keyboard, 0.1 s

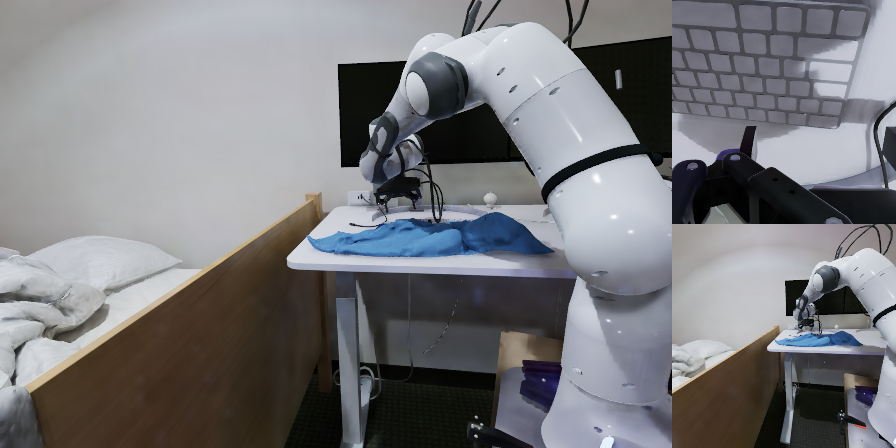R 215 248 1161, 24 87 44, -96 15 24, 88. Camera 300, -1 24 97, 100 5 0

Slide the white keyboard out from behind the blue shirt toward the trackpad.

-
